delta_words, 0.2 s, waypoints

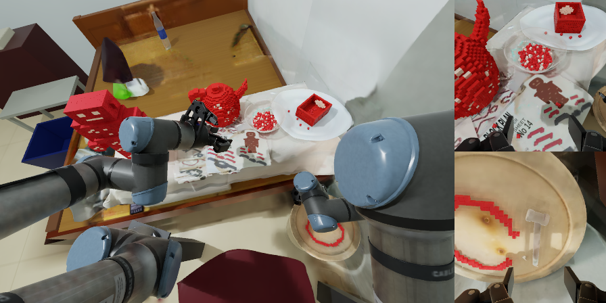R 334 900 164, 49 87 -12, 24 0 97, 63. L -86 517 337, 48 77 43, 67 0 -74, 69. Camera 654, -12 88 47, 99 14 0

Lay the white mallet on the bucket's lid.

R up 5 away 1 tipaway 0 open 7 L right 0 close 1
